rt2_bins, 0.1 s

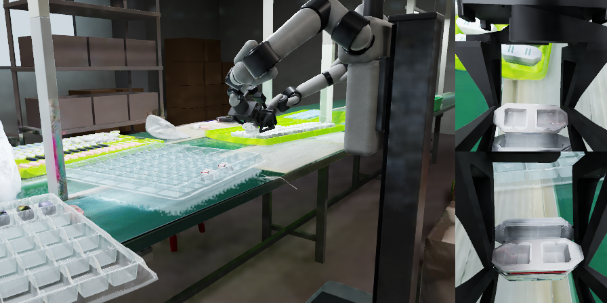R 415 11 73, -1 88 -47, 100 1 -1, 63. L 415 24 97, -2 -70 -71, -100 -2 5, 60. Camera -451 1287 304, 60 -77 -20, -79 -61 -1

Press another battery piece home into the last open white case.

0 126 128 127 128 130 129 192 127 128 128 128 128 128 202
